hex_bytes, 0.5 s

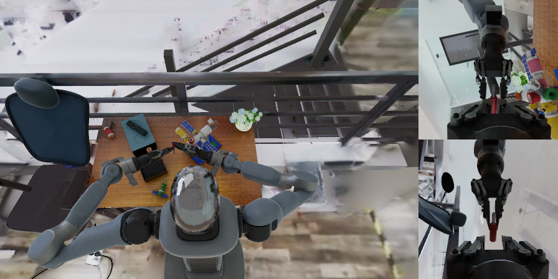R -170 1057 550, -93 -24 27, 20 -97 -17, 29. L -180 1059 527, 88 9 47, -19 97 17, 11. Camera 1370, 0 88 48, 100 0 0

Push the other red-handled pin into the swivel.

7FE80285C7FB808800FFF800800800800800800FFF
